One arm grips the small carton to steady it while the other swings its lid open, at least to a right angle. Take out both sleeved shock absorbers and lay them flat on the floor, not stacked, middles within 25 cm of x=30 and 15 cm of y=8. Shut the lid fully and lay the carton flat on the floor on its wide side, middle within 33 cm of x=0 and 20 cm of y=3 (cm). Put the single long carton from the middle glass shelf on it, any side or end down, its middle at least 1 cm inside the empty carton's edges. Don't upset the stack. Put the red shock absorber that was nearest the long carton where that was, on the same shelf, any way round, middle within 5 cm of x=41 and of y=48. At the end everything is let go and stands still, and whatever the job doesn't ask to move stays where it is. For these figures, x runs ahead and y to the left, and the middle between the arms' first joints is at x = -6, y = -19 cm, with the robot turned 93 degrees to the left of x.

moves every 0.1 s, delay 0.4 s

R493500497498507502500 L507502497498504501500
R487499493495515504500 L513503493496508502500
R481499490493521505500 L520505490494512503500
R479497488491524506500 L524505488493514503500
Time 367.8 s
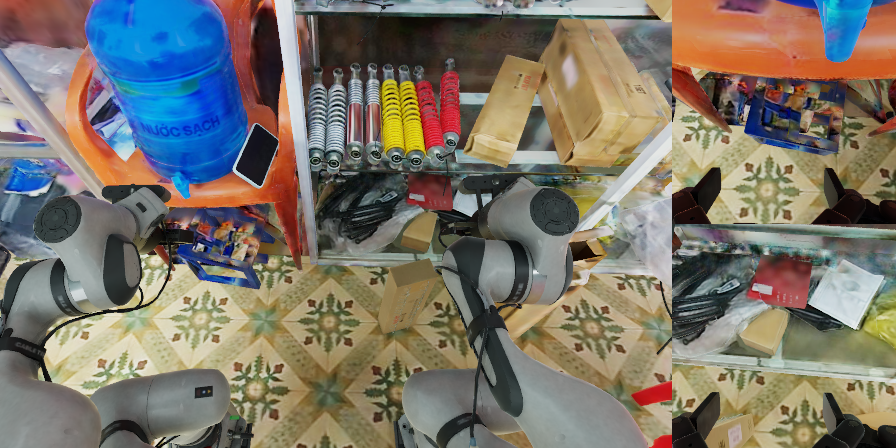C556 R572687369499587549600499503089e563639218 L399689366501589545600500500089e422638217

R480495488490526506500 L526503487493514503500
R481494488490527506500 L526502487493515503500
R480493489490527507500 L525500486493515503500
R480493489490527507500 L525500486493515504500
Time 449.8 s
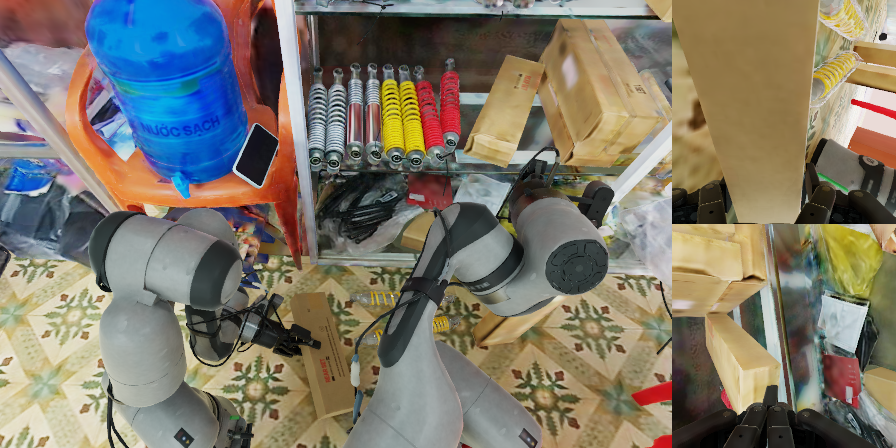C556 R589647375524553582484585450000e504655233 L482773323587546479549414514070e435624317

L489501505
L477499504
L466496503502499498500
L459489503502499498500
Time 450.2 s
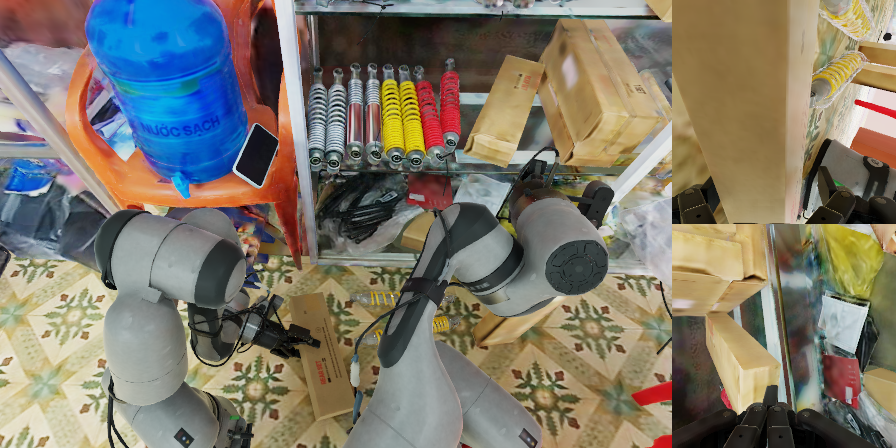C556 R588647374524552582485585450000e504655233 L481774323586546479550414515080e436625319

L457482504502499497500
L462461510502498496500
L470441516502498495500
L478422522502498495500
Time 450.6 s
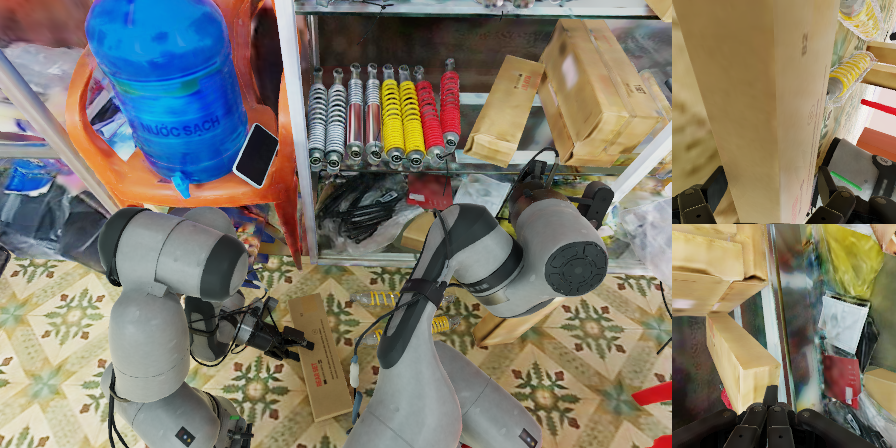C556 R588647374524552582485585450000e504655233 L474777323585548478551415514080e434626321

L490432519503497495500
L491427519504496496500
L496425516503497497500
L498419517503497498500
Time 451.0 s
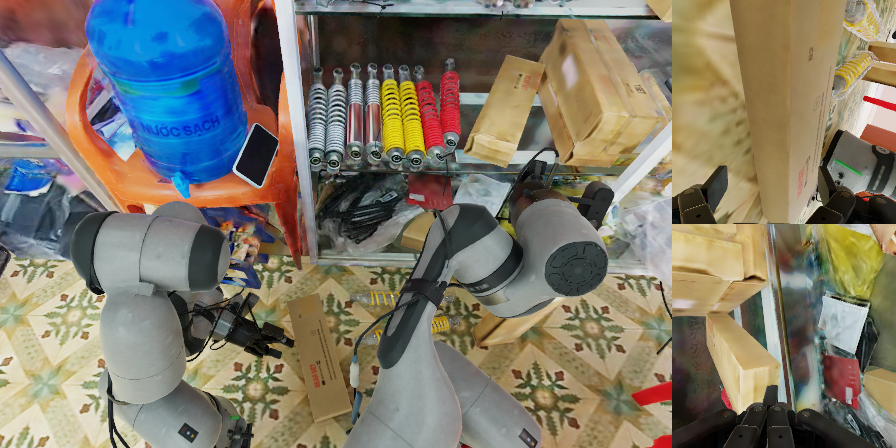C556 R588647374524552582485585450000e503655233 L461769325585548476552416514080e425622316

L510414518503496498460
L520412516504496498460e452503379
L528414512504497498460e463511389
L532417508504498499460
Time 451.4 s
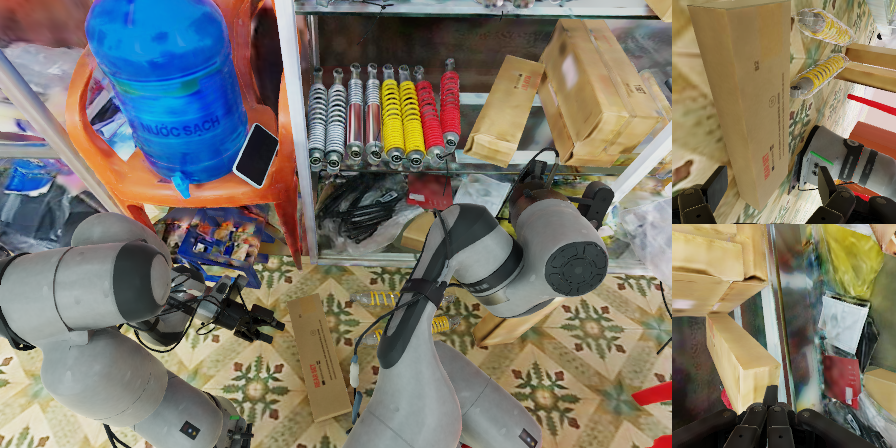C556 R589647374524552582485585450000e503655233 L458752331585547476551415514080e410614294

L531423505503498499460
L529427504502499499460
L529430506505499499464
L531432507508500499474
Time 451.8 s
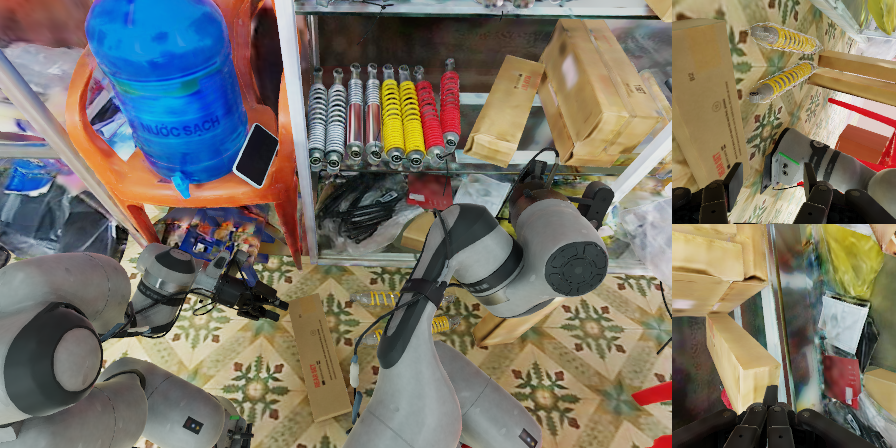C556 R589647374524552582485585450000e503655233 L465729338586546479549414514047e400613270

L534433507515502501484
L536435508520504502494
L537437509524504504500e490518464
L537439510526504504500e492516470
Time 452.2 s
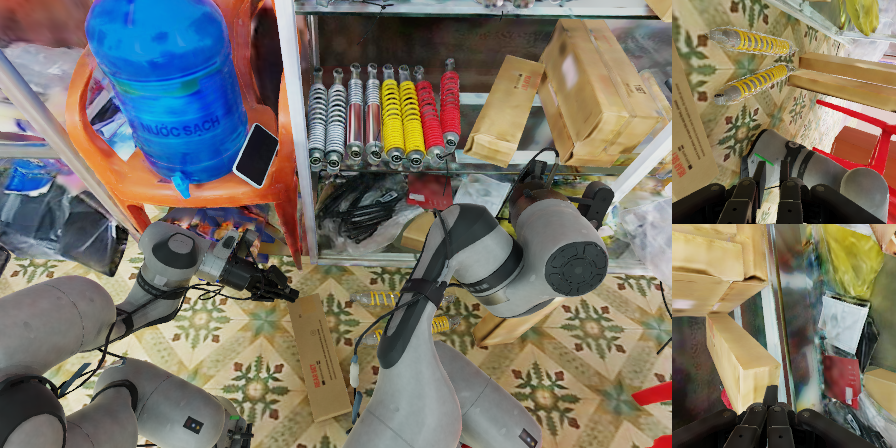C556 R589647374524552582485585450000e503655233 L474711341586548480550414511006e395617254

L536442510527504504500
L534445510527504503500
L533447510527504503500
L532448510527504503500
